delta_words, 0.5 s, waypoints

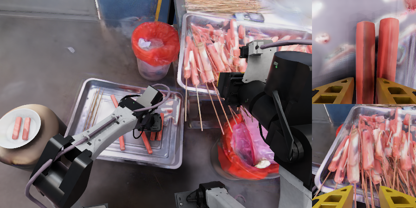R 206 360 281, -6 52 85, 100 0 7, 27. L 36 725 302, 32 93 18, 95 -31 -11, 23. Camera 996, 6 87 49, 100 -6 0

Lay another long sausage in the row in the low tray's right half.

R right 0 tipaway 0 open 1 L left 7 up 38 near 13 ccw 4 tipleft 2 open 1
